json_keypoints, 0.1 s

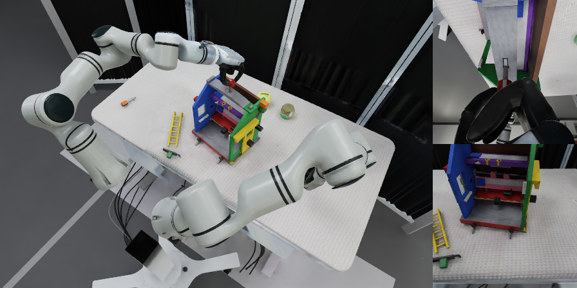R 413 -287 164, 55 82 -16, 15 -28 -95, 29, tips -17 96 111, -32 121 134, -29 87 77, -41 86 60, -60 81 54. L 458 7 310, -18 -45 -87, 97 -24 -7, 21, tips 16 95 109, 41 113 137, 36 84 80, 48 85 63, 64 81 53. Camera -136 -338 976, 46 31 -83, 57 -82 0
{"right": {"points": [346.7, -385.5, 182.8, 409.1, -280.2, 187.1, 416.3, -294.0, 140.7], "thumb": [-16.6, 95.9, 110.9], "index": [-32.5, 121.1, 134.1], "middle": [-28.6, 86.8, 77.4], "ring": [-40.9, 86.2, 60.0], "little": [-59.8, 80.8, 54.2]}, "left": {"points": [479.2, 61.4, 415.2, 477.2, 2.0, 309.0, 438.0, 11.9, 311.9], "thumb": [15.6, 95.4, 109.0], "index": [41.0, 113.1, 136.6], "middle": [35.6, 84.5, 80.5], "ring": [48.5, 85.2, 63.2], "little": [64.0, 80.8, 53.0]}}

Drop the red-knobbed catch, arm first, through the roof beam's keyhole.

{"right": {"points": [346.7, -385.4, 182.9, 408.7, -279.3, 189.4, 416.7, -294.6, 138.4], "thumb": [-16.3, 96.4, 110.2], "index": [-32.4, 120.3, 133.9], "middle": [-28.6, 86.8, 77.3]}, "left": {"points": [478.6, 60.7, 414.3, 467.9, 3.7, 308.8, 448.4, 8.2, 310.2], "thumb": [15.8, 95.3, 109.3], "little": [64.1, 80.8, 53.1]}}
